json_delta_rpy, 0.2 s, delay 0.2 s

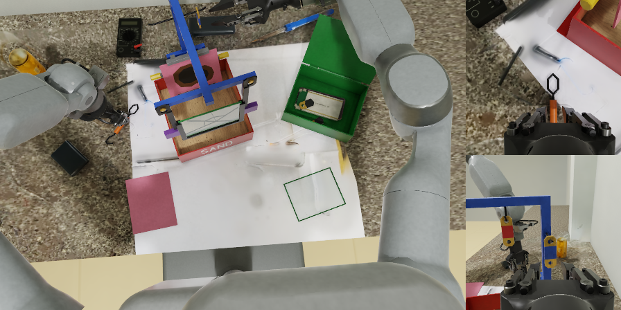R 646 4 277, -10 96 -24, 99 10 -1, 36. L 508 283 29, 14 -12 -98, -61 -79 1, 28. Camera 129 1 1044, 24 -2 -97, -7 -100 0

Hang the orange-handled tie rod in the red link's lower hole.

{"right": {"grip": 0.41}, "left": {"position": {"x": 0.4, "y": -0.5, "z": -3.0}, "rotation": {"roll": 0.0, "pitch": 0.1, "yaw": 0.1}, "grip": 0.26}}
